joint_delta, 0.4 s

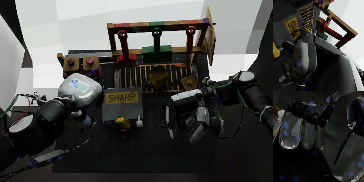R joints -34 -83 116 -79 87 85, 337 -127 157, -70 39 60, -27 -92 29, 29, tips 51 106 74, 54 53 78, 28 80 14, 41 79 -2, 54 79 -14. L joints 11 -47 47 59 15 -2, 422 108 140, -22 -59 -78, 93 -38 2, 27, tips 39 -101 74, 39 -47 76, 23 -73 15, 37 -72 0, 53 -72 -12. Camera 147 -12 851, 43 0 -90, -4 -100 -2

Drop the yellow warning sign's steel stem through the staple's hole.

R504507497506502496506t500499500i500500500m500500500 L491568478505501485506i500499500l500500500
